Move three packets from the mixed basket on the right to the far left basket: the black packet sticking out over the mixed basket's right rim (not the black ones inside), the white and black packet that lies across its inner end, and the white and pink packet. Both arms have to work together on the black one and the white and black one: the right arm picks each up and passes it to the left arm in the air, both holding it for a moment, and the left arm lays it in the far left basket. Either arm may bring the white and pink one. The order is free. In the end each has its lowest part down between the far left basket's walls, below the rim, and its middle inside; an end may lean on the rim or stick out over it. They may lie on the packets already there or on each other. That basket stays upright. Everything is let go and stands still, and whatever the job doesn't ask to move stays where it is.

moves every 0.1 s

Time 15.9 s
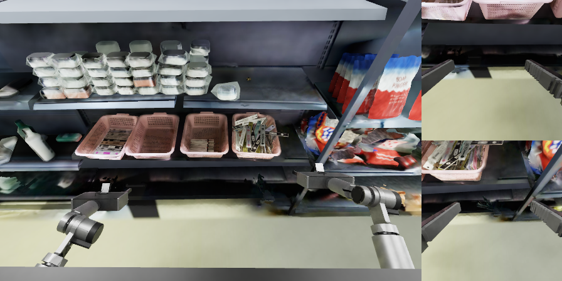C545 R597674381499567574600502500093e601633253 L398687366497568573600501503092e395635238 E500545

R498509494499502499500e492502495 B500500501
R490527480496505498500e478505485 L497496503
R489529477496505499500e476504484 L497496503
R493514488e487502491 L499497502
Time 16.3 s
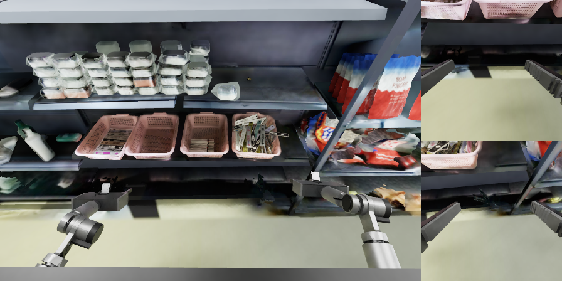C545 R595682374505570571600499494093e595634249 L398687365497568573600501503092e395635238 E500545

R496504496 L499497502
R497501499 L498498501
R496501499
R497501499
R497501499
R498501500
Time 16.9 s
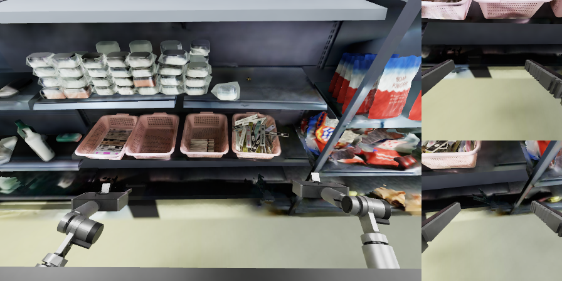C545 R595682374505570571600499493093e594634249 L398687365497568573600501503092e395635238 E500545

hold
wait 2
B505501500
B510503500
B515504500
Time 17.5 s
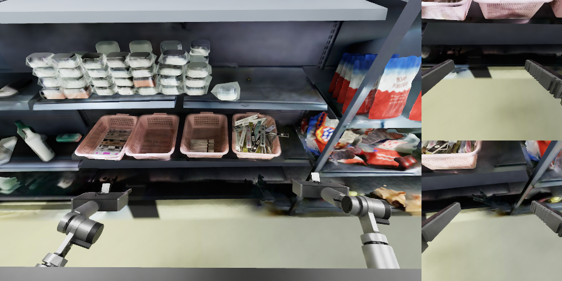C545 R595682375505570571600499493093e594634249 L397687366497568573600501503092e395635238 E500545

B517505500
B518505500
B518505500
B518505500
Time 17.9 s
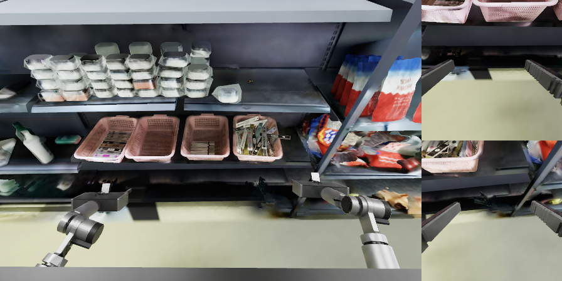C545 R599681375505570571600499494093e599633249 L402686364496568573600501504092e401633237 E500545

B518505500
B518505500
B518506500
B518506500
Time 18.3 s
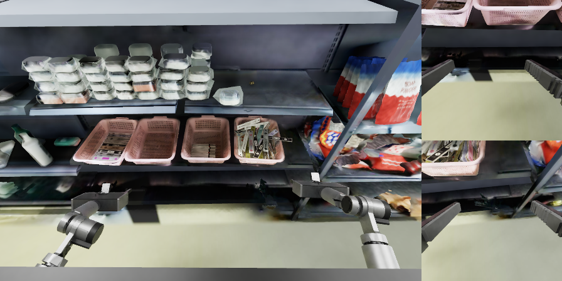C545 R599684370506570571600499492093e597636244 L401689363498568573600501502092e398636235 E500545

B518506500
B518505500
B518505500
B517505500
